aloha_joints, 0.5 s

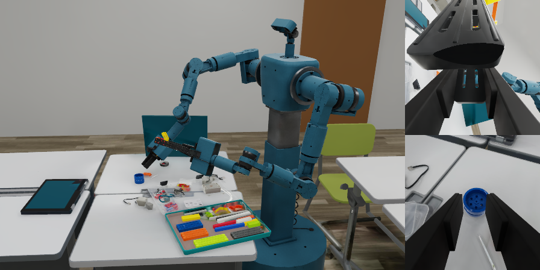R joints -9 99 124 52 -140 30 114, 702 -111 89, 73 11 -67, 15 -99 -1, 24. L joints -101 -90 102 -108 -71 51 -11, 579 147 254, 51 -86 6, -38 -17 91, 24. Camera 1036 1614 876, -32 -88 -34, -94 34 0
[-1.763, -1.573, 1.774, -1.881, -1.246, 0.887, -0.188, 0.33, -0.160, 1.726, 2.167, 0.905, -2.447, 0.521, 1.983, 0.33]

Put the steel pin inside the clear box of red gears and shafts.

[-1.760, -1.512, 1.834, -1.883, -1.281, 0.810, 0.802, 0.00, -0.160, 1.726, 2.167, 0.905, -2.447, 0.521, 1.983, 0.33]
